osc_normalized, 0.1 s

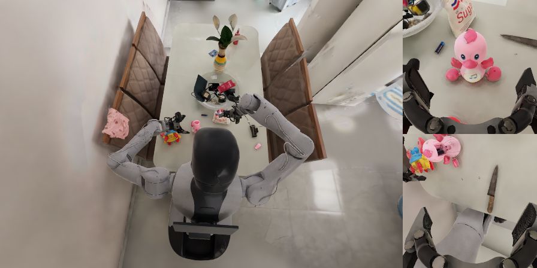R 437 -119 284, 3 39 -92, 0 -92 -39, 119. L 433 148 154, 30 -90 -32, -95 -31 0, 120. Camera -35 37 1272, 34 1 -94, 6 -100 2

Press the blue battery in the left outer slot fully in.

done
